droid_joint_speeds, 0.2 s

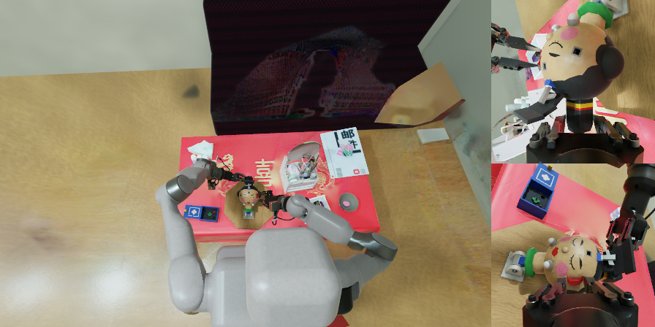R joints -37 43 -29 105 -13 -20 -30, 429 -23 177, 39 55 -74, 86 6 50, 25. L joints -16 -73 120 -46 38 -27 -51, 536 22 150, -1 -82 -57, 22 56 -80, 41. Camera 37 33 1491, 41 0 -91, -3 -100 -2

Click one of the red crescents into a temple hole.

[0.00, 0.00, -0.01, 0.01, 0.00, -0.01, 0.00, 0.55, -0.02, 0.00, 0.01, -0.01, -0.01, -0.01, 0.01, 0.36]
